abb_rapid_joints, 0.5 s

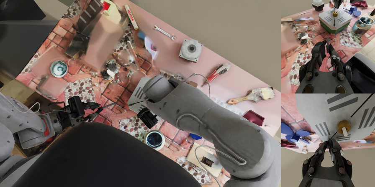R joints 10 -97 -50 -81 -67 -43 20, 376 3 77, 20 -6 -98, 25 97 -1, 7. L joints 59 -32 27 -97 27 33 57, 195 190 69, 77 -54 -34, -58 -82 0, 7. Camera 198 8 1078, 13 8 -99, 54 -84 0
T_ROB_R: MoveAbsJ [10.0,-97.5,-50.2,-80.7,-66.8,-42.6,20.5], vmax, fine, tool0;
T_ROB_R: g_MoveTo 6.6;
T_ROB_L: MoveAbsJ [58.6,-32.5,26.6,-96.8,26.6,33.2,56.5], vmax, fine, tool0;
T_ROB_L: g_MoveTo 6.5;

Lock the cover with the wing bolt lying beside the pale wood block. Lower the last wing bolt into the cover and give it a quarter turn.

T_ROB_R: MoveAbsJ [14.6,-98.3,-56.4,-85.0,-89.2,-35.7,3.2], vmax, fine, tool0;
T_ROB_R: g_MoveTo 0.0;
T_ROB_L: g_MoveTo 0.0;
